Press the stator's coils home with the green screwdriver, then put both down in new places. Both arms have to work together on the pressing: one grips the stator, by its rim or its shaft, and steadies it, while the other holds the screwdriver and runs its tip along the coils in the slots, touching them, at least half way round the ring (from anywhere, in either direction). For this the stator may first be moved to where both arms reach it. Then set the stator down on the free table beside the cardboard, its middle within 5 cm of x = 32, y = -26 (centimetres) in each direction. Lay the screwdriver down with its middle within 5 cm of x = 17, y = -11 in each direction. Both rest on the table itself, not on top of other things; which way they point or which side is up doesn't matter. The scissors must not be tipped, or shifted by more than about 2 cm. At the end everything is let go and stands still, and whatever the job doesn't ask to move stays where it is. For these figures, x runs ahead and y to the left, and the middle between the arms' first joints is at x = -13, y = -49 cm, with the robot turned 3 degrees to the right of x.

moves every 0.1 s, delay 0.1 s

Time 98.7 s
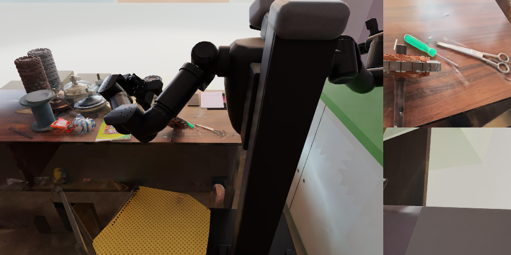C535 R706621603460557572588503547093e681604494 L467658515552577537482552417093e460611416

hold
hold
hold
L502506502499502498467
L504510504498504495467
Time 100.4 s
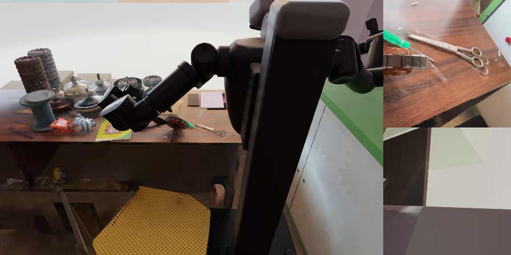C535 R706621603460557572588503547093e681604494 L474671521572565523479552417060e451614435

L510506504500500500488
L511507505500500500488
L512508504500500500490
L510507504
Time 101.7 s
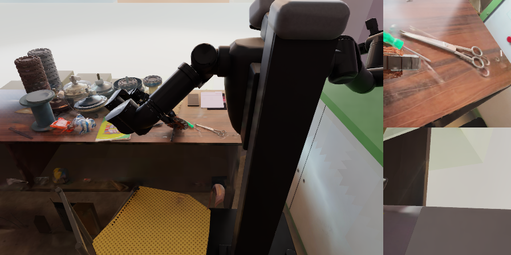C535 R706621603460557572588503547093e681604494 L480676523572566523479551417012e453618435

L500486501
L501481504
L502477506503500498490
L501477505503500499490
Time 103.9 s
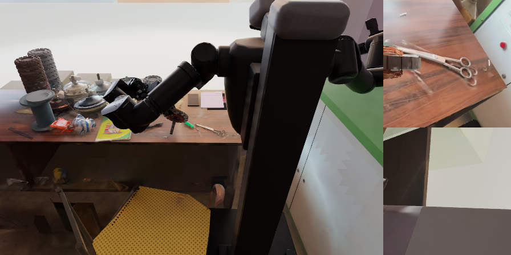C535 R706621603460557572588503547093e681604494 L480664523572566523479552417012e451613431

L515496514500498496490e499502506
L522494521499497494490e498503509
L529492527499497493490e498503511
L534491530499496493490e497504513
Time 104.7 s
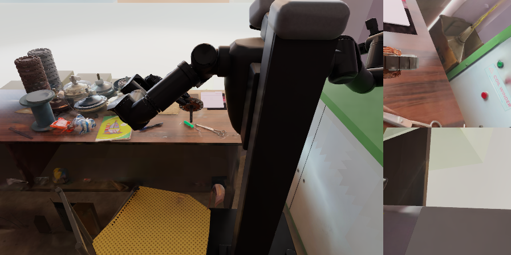C535 R706621603460557572588503547093e681604494 L501657545579552533502552415010e449615440

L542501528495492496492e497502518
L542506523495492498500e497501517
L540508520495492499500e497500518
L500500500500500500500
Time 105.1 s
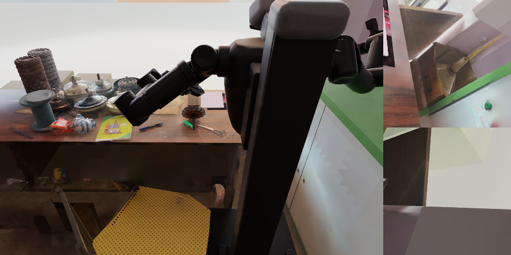C535 R706621603460557572588503547093e681604494 L518653559577546543519548414000e448616446

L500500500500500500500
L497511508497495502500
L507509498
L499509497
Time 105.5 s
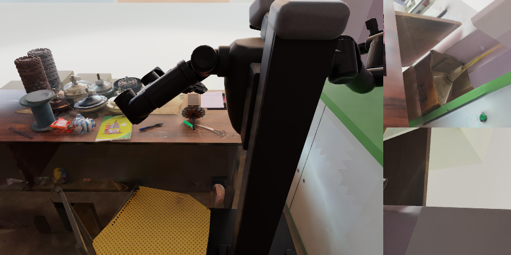C535 R706621603460557572588503547093e681604494 L520651561577544545522548415000e447615448

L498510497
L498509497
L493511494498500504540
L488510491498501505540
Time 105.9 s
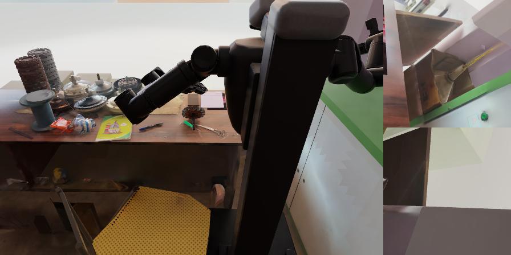C535 R706621603460557572588503547093e681604494 L520652561577546545521548415003e447615448

L487507491498501505540
L486507491499500505538
L486507491499500505526
L488507491498501504516
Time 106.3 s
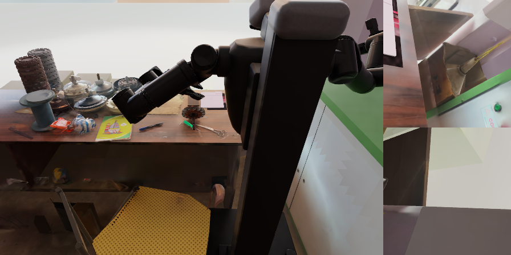C535 R706621603460557572588503547093e681604494 L515654558574551544517548414053e446613446

L488506492498501504506
L487507492499500505500
L486507491499500505500
L487506490498501504500
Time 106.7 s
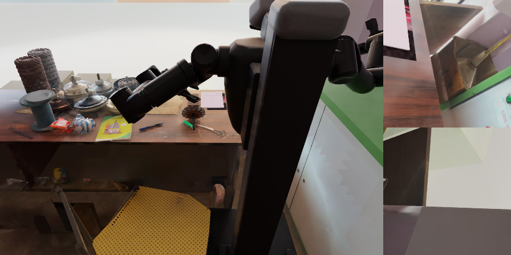C535 R706621603460557572588503547093e681604494 L510656555571556542514548413064e446611443

L486506491498501505500
L487507493499500505500
L488506492499500504500
L488506490498500504500
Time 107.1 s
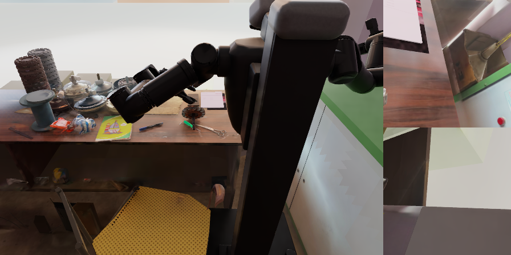C535 R706621603460557572588503547093e681604494 L506657552568560541510548413064e445609441

L487507491498500505500
L487507492499500505500
L488506492499500504500
L490505492499501503500
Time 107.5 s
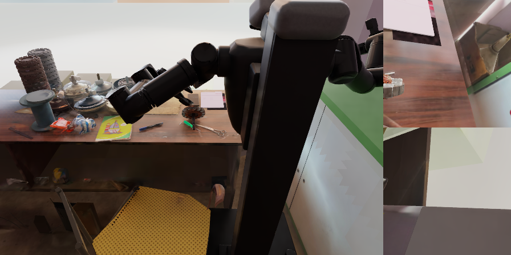C535 R706621603460557572588503547093e681604494 L501658549565565540507547412064e445608438

L491505493499501503500
L490506494498500503500
L491506494498499503500
L491506495499499503500
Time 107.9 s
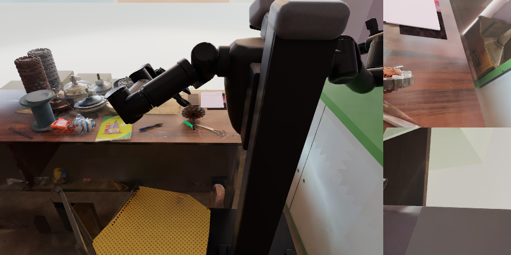C535 R706621603460557572588503547093e681604494 L498659547563567539504547412064e445607437

L493505495
L493504495499500502500
L493505495
L494505495499500502500
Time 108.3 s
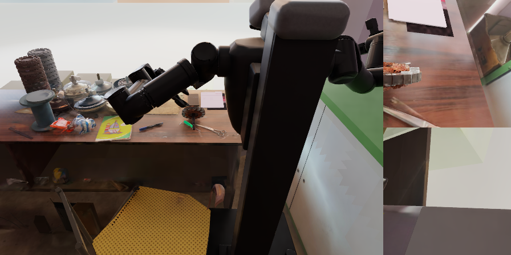C535 R706621603460557572588503547093e681604494 L496660546561569539503547412064e446607436

L494505495
L494504496498500502500
L494505496
L495504497
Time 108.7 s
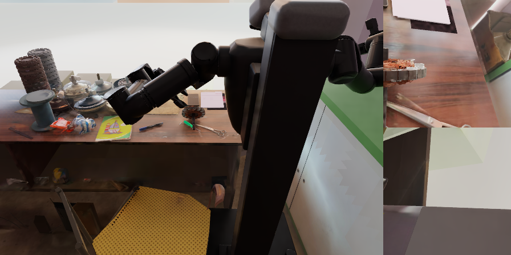C535 R706621603460557572588503547093e681604494 L494660545560570538502546411064e446607435

L495505496499500502500
L494505496
L494504495499500502500
L494504496
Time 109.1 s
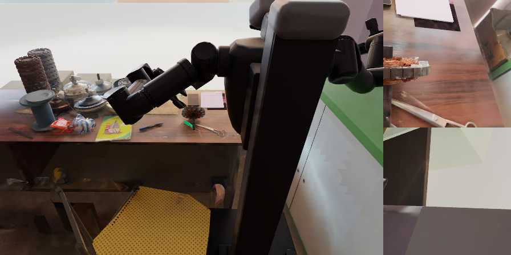C535 R706621603460557572588503547093e681604494 L493660544559571537501546411064e446606434

L495504496
L495505496499500502500
L495505496
L497504497
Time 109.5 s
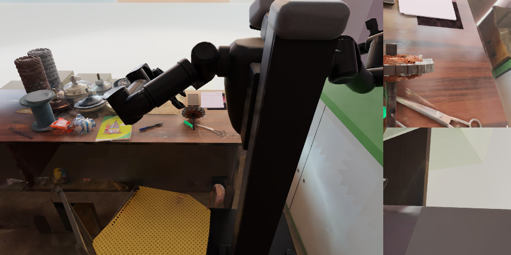C535 R706621603460557572588503547093e681604494 L492661544558572537500546411064e446606434

L498503497
L498503498
L498503498
L498504498
L499503498
L499502499
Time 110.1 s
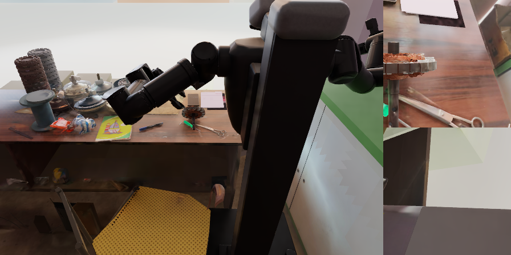C535 R706621603460557572588503547093e681604494 L491661543558573537500546411064e446606434

hold
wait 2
L503505500500499500496
L507510501501499500500
L511511501502500500500
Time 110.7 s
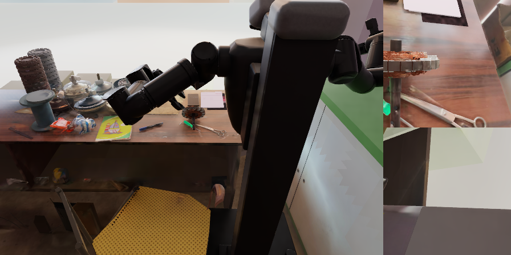C535 R706621603460557572588503547093e681604494 L491663543557573538500545411063e446606433

L511510501502500500500
L511510501502499500500
L511510502502499499500
L510508501502500499500
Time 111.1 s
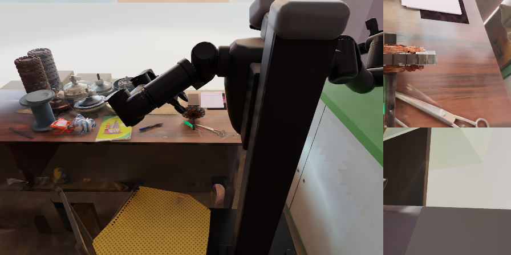C535 R706621603460557572588503547093e681604494 L495668543556572540501548412061e447607433

L509509503
L509509506
L509509507
L507507506
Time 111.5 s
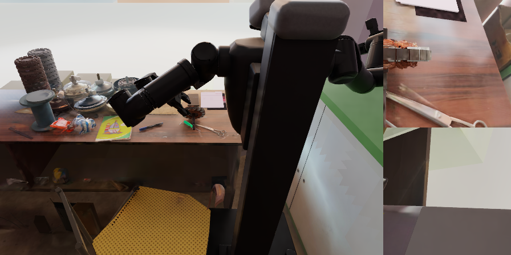C535 R706621603460557572588503547093e681604494 L499672545557572541502549413061e447609435

L507508506500500500487
L508508507501500500487
L509508507501500500490
L507507506
